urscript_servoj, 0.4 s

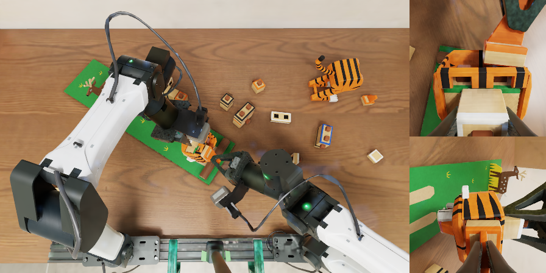R joints 44 60 24 8 -16 -100, 213 1 176, 46 77 -45, 19 41 89, 5. L joints -19 103 86 -77 33 96, 272 66 178, -22 -49 -84, -92 40 1, 31. Camera 65 33 784, 33 -1 -95, -1 -100 0
servoj([0.7653, 1.0403, 0.4166, 0.1427, -0.2782, -1.7430]) # right
rq_move(240) # right
servoj([-0.3389, 1.7894, 1.5021, -1.3396, 0.5713, 1.6759]) # left
rq_move(169) # left

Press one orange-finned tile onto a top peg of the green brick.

servoj([0.7789, 1.0554, 0.3940, 0.1197, -0.3246, -1.7447]) # right
rq_move(255) # right
servoj([-0.3794, 1.7778, 1.5830, -1.3469, 0.5609, 1.6752]) # left
rq_move(255) # left
